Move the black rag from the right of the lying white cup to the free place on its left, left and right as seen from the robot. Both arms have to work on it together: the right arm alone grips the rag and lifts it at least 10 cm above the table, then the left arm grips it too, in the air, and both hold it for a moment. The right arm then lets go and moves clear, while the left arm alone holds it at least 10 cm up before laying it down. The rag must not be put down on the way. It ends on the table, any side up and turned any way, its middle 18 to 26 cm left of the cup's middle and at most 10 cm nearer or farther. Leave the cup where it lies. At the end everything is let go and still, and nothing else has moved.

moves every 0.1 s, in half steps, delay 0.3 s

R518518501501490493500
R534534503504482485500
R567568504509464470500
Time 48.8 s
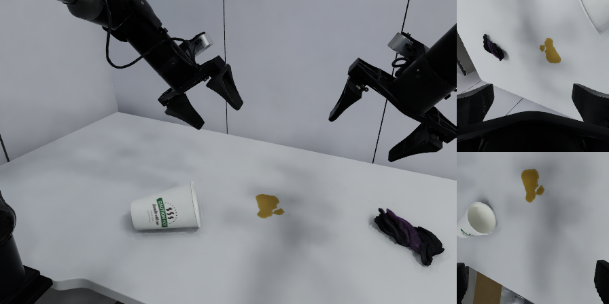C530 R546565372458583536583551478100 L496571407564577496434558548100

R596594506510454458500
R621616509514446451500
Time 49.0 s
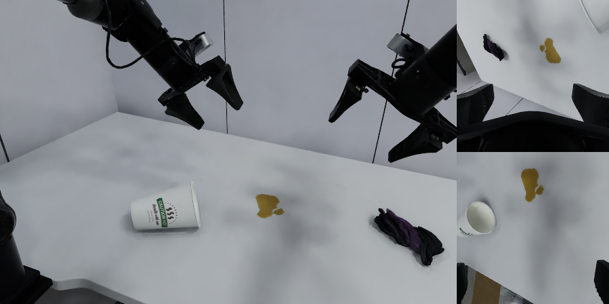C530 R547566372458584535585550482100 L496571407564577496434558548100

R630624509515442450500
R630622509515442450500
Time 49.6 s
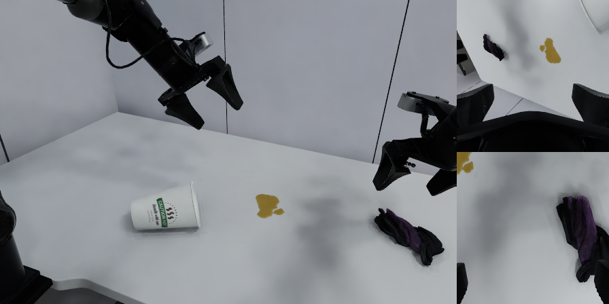C530 R573594374475593528595518526100 L496571407564577496434558548100

R527516502503488488500
R515504500501496493500
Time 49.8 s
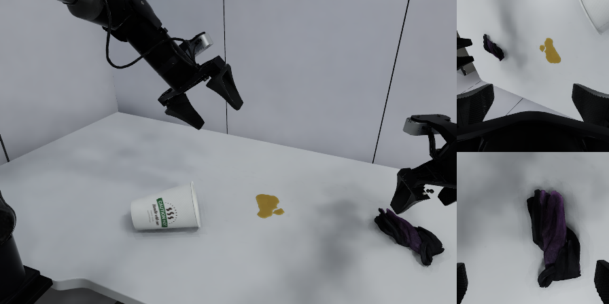C530 R580600374480594529592508538100 L496571407564577496434558548100

R510502498
R510502498
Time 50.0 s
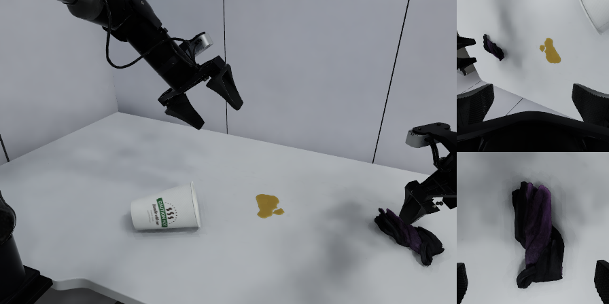C530 R582602375483594529590504543100 L496571407564577496434558548100

R509502501
R506502499
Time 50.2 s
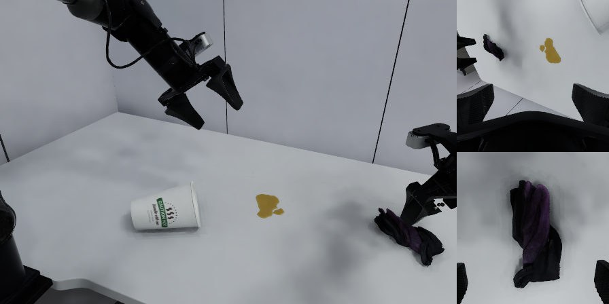C530 R583602375483594529590503543100 L496571407564577496434558548100

R506502498
hold
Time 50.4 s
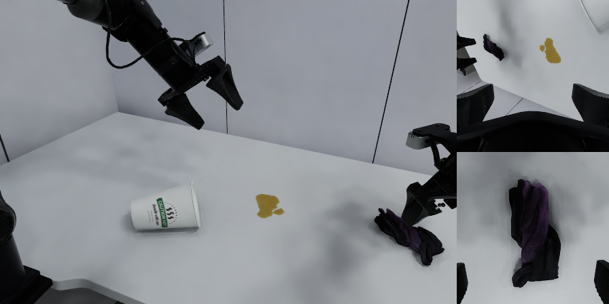C530 R583602375484594529590502543100 L496571407564577496434558548100

hold
hold
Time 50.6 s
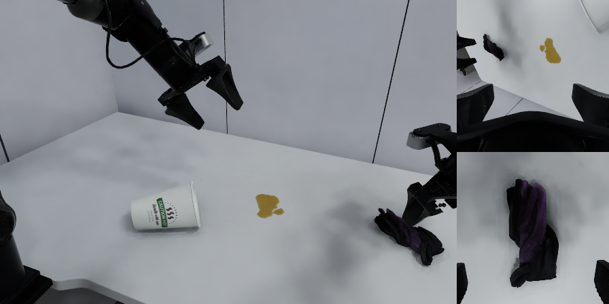C530 R584603375484594529590502543100 L496571407564577496434558548100

hold
hold
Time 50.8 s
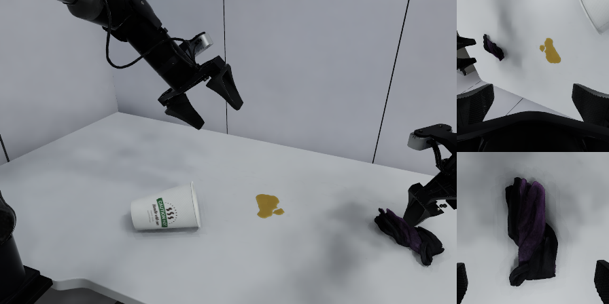C530 R584603375484594529590502543100 L496571407564577496434558548100

R500518500500500500487
R499536498500500500487
R498560496500500500492
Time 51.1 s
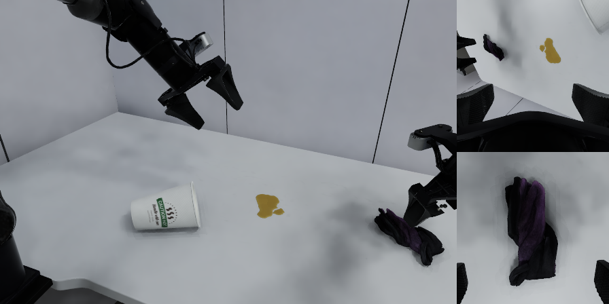C530 R584603375484594529590502543100 L496571407564577496434558548100

R497574497
R496568500
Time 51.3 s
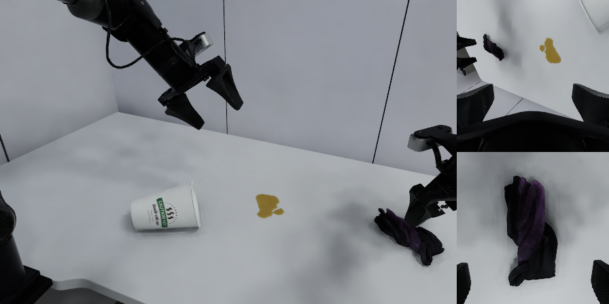C530 R584605374485595529590501543089 L496571407564577496434558548100

R499558503
R500540504
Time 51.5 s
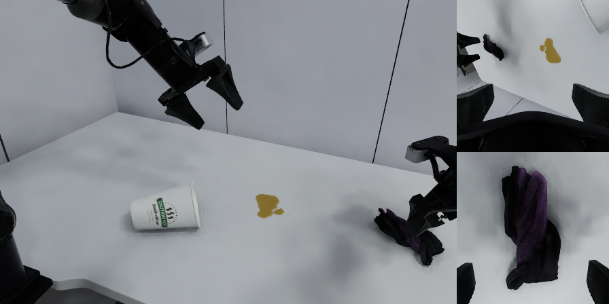C530 R584611373485595528590502543088 L496571407564577496434558548100

R500530504
R497516503503502501460
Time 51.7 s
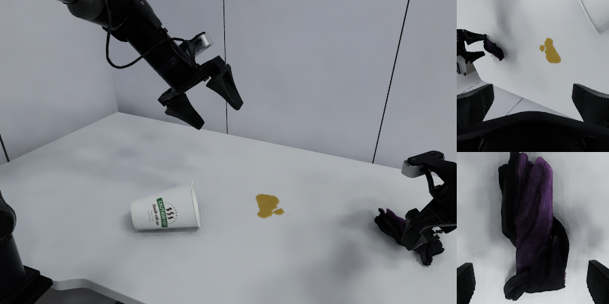C530 R584617373485595528590502543088 L496571407564577496434558548100

R497506503503502501460
R497502503501502502460
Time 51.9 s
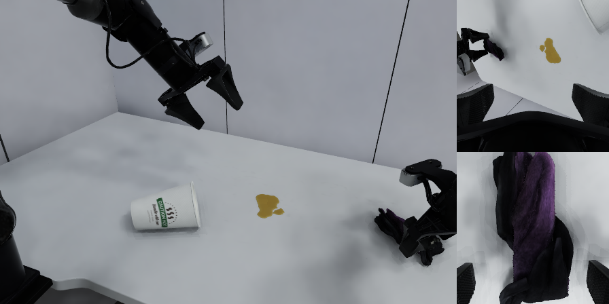C530 R584619373485595528590501543088 L496571407564577496434558548100

R496500502501502502460
R496500502501502502460
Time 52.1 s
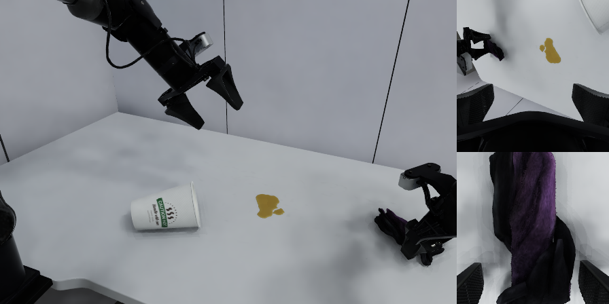C530 R584620373485595529590501543056 L496571407564577496434558548100

R496500502501502502473
R496500502501500502483
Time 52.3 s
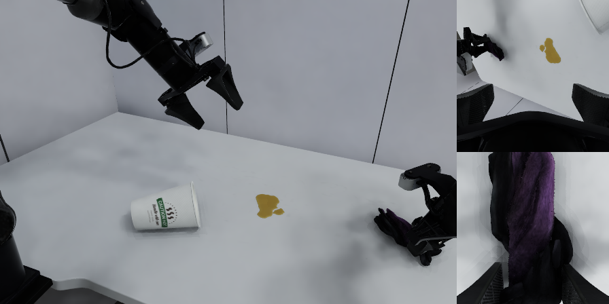C530 R584620373485595529590501543028 L496571407564577496434558548100

R498500501501500502483
R498500501501500502483
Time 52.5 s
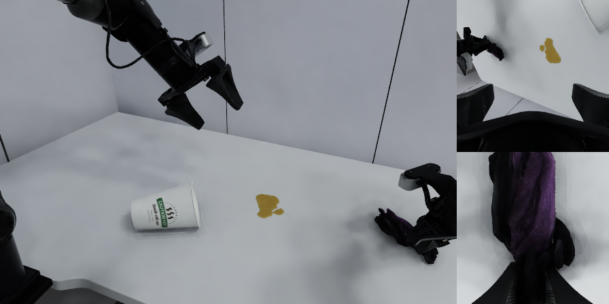C530 R584620373485594529590501543018 L496571407564577496434558548100

hold
hold
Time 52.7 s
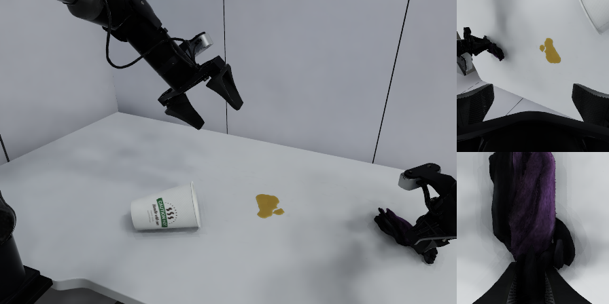C530 R584620373485594530590501543018 L496571407564577496434558548100

hold
hold
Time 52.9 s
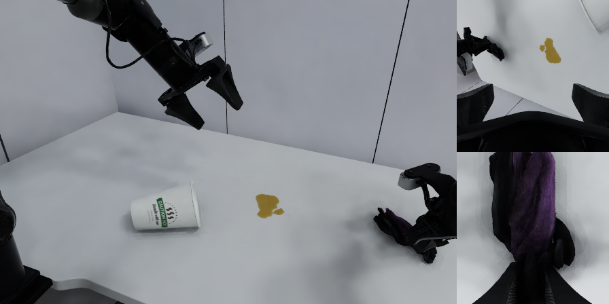C530 R583620374484594530590502543018 L496571407564577496434558548100

R497480499 L501498493504508500500
R493460499 L503496486510518498500
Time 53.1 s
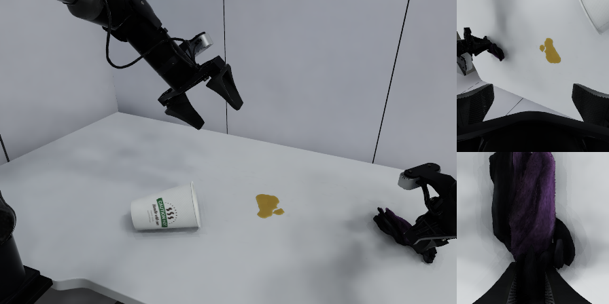C530 R584620374484594530591502542018 L496571407564577496434558549100

R483422501500496500490 L504492474523540497500
R473386503503490501490 L506488463533558497500
R450362506509478505490 L508480447539570494500
R431354506512466508490 L509474440545576494500
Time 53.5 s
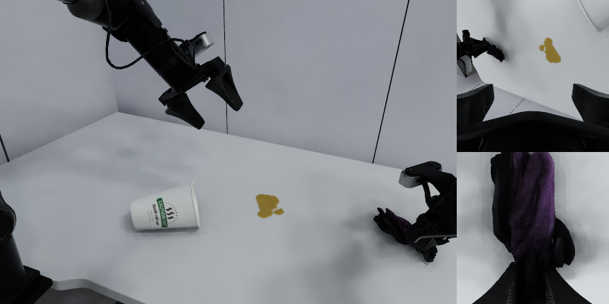C530 R583617373484594529591503541018 L496571407564577495438555556100

R401366503513458510490 L509468431547578493500
R382378503514452512490 L510468426547580493500
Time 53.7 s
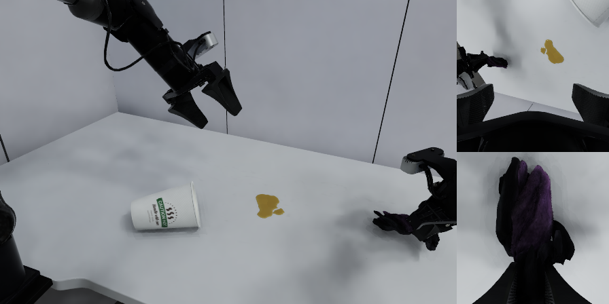C530 R581607373482594530589503545018 L497571403563577490450550571100

R362402503514450513490 L510470426545580494500
R351416503515450515490 L507470430545578494500
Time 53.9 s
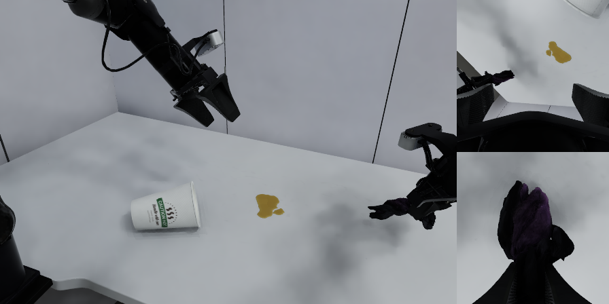C530 R574596374476592531584504554018 L498569399562577487468541585100

R346426501517452514490 L505470441544576492500
R344430502517452514490 L505470450544574492500
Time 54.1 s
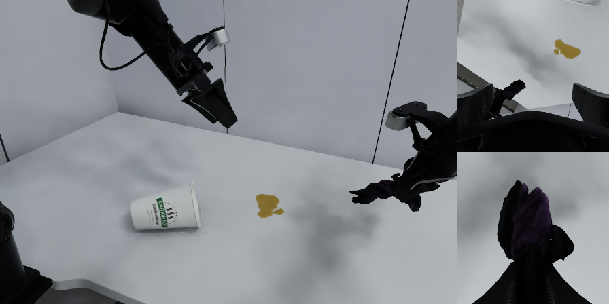C530 R564589374469590530576505565018 L498567392560578482488531594100

R351434503517454514490 L506474463536560493500
R359436502517454514490 L504478470528546494500
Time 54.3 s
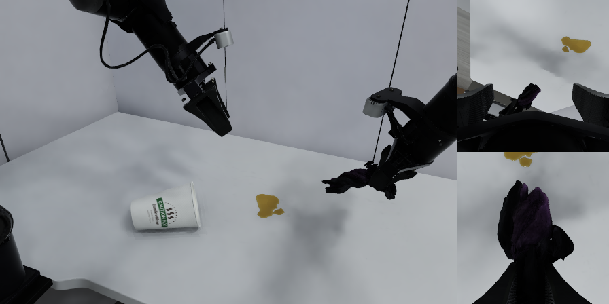C530 R552584374461588528566505575018 L499566387557579479509520598100

R388446503514464513490 L503482481517526495500
R413456500511472510490 L502484488509514496500
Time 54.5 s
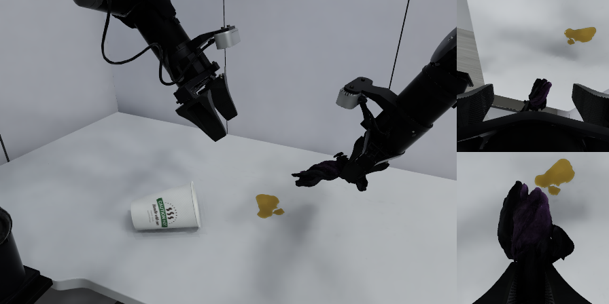C530 R539580374454585526556505583018 L499565384554581476528509596100

R448472501505484507490 L499484494505506496500
R473484498502492504490 L500486496
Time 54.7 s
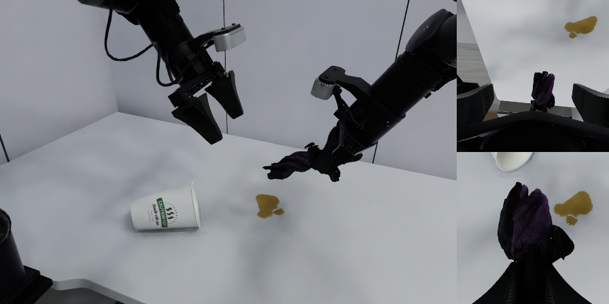C530 R529576375449582524546503589018 L500564382552582476536504593100

R487490499 L500486496
R491490499 L500486496
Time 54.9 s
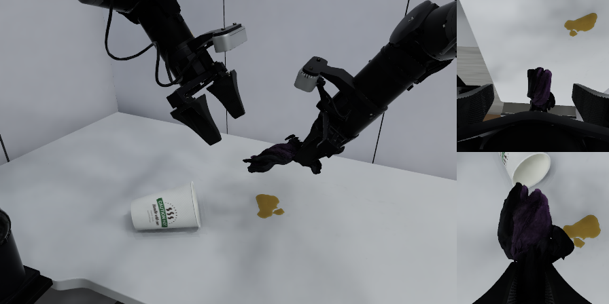C530 R525574375446581523542502591018 L500564382552582476537503593100

R490490498 L500488496
R491490499 L500492496
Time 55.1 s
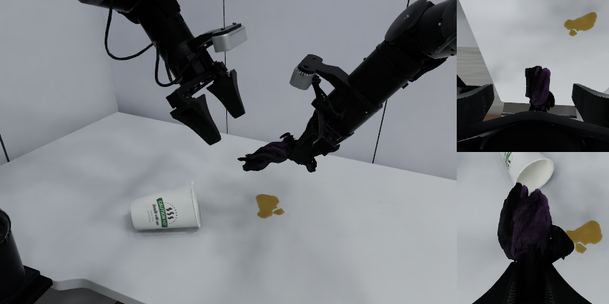C530 R524574375446581523541502591018 L500564382553582476538503593100

R491492499 L501494497
R494494501
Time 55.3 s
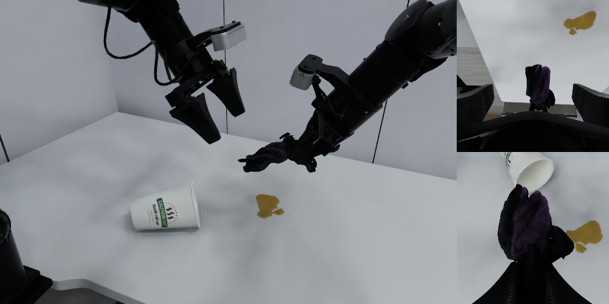C530 R524574375446581523541502591018 L499563382553581476538502592100

hold
hold
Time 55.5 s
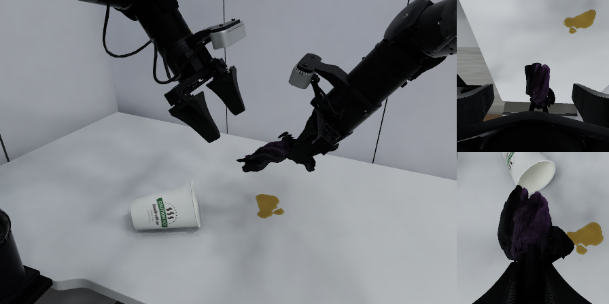C530 R523573375445580523540502591018 L499563382553581476539502592100

hold
hold
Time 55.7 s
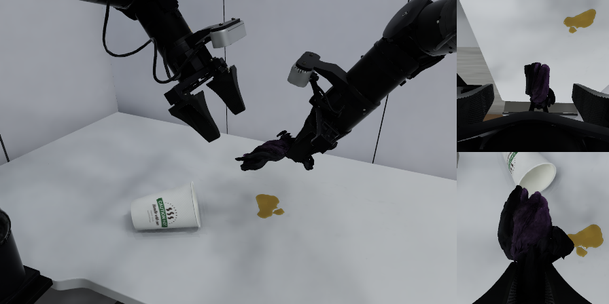C530 R523573375445580523540502592018 L499562382553581476539502592100

L511518495500500500486
L523534492500500500486
L538562488500500500493
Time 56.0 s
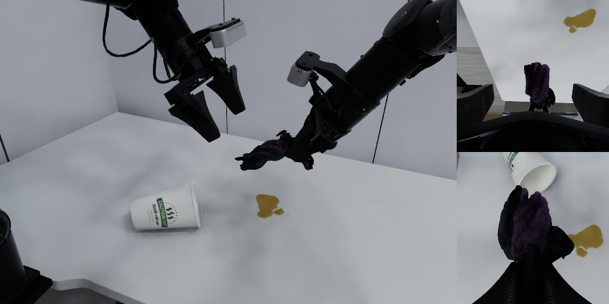C530 R523573375445580523540502592018 L499562382553581476539502592100

L549586488
L545586489
